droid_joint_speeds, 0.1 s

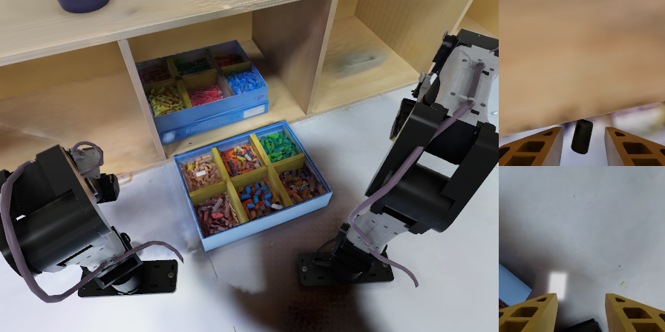R joints -36 79 74 -76 -2 -11, 211 -376 186, 14 -6 -99, -42 -91 0, 34. L joints 34 72 14 4 17 20, 237 335 13, 63 8 -77, 14 -99 1, 29. Camera -207 -5 710, 57 -4 -82, -5 -100 1

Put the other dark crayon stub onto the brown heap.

[0.00, 0.00, 0.00, 0.00, 0.00, 0.00, 0.64, -0.01, -0.04, -0.04, 0.04, -0.03, -0.02, 1.00]
